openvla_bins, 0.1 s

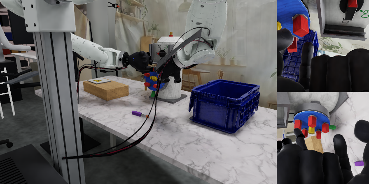R 149 -50 862, 37 66 66, 77 18 -61, 23, tips -15 -141 196, -4 -165 189, -30 -138 94, -13 -136 83, 2 -128 80. L 74 -118 1004, 62 40 68, 79 -26 -56, 26, tips -33 150 185, -22 173 181, -29 139 86, -18 136 76, 1 130 70. Camera 371, 0 -96 -29

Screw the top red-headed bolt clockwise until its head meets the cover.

128 128 128 128 128 128 72 128 128 128 128 128 128 128 128 128 128 128 128 128 128 128 128 128 128 128 128 128 79 128 128 128 128 128 128 128 128 128 128 128 128 128 128 128
